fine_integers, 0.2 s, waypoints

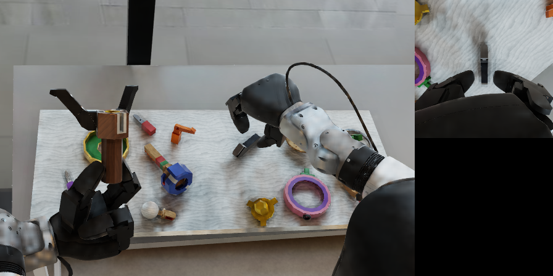R 410 -19 93, -2 1 -100, 75 66 0, 26, tips -20 83 123, -19 116 116, -53 60 56. L 242 211 234, 23 -32 92, 47 -79 -39, 23, tips 2 67 127, 2 97 130, 42 40 58. Camera -135 202 780, 61 -16 -78, -8 -99 14
41025,-1913,9286,-12881,-28409,-90,2599,-1996,8258,12335,-1860,11611,11564,-5335,5990,5642,24180,21111,23450,-1869,5070,-25473,2276,198,6717,12693,151,9726,13040,4234,4038,5841

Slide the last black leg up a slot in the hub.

41033,-1929,8053,-12903,-28393,-76,2227,-2014,8182,12353,-1881,11677,11582,-5334,5990,5639,24173,21100,23451,-1882,5057,-25467,0,195,6750,12676,166,9784,13057,4234,4038,5841
